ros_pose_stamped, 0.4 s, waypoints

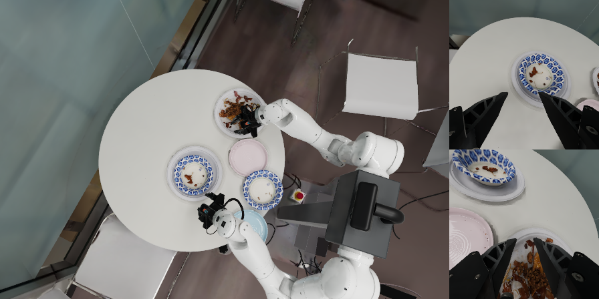R 477 -257 90, 60 24 -76, 65 -70 30, 28. L 500 111 144, 59 -19 -79, -15 -98 13, 53. Camera 396 123 1346, 7 -21 -98, -95 -31 0
right_pose: {position: {x: 0.4769, y: -0.2575, z: 0.0904}, orientation: {x: 0.853, y: 0.390, z: 0.347, w: 0.016}}
right_gripper: {position: 0.0281}
left_pose: {position: {x: 0.5000, y: 0.1105, z: 0.1436}, orientation: {x: 0.944, y: -0.049, z: 0.315, w: 0.084}}
left_gripper: {position: 0.0535}

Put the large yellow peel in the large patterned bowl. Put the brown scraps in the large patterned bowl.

right_pose: {position: {x: 0.4791, y: -0.3162, z: 0.0746}, orientation: {x: 0.915, y: 0.278, z: 0.291, w: -0.039}}
right_gripper: {position: 0.0351}
left_pose: {position: {x: 0.5604, y: 0.0530, z: 0.1037}, orientation: {x: 0.954, y: -0.093, z: 0.281, w: 0.047}}
left_gripper: {position: 0.0468}
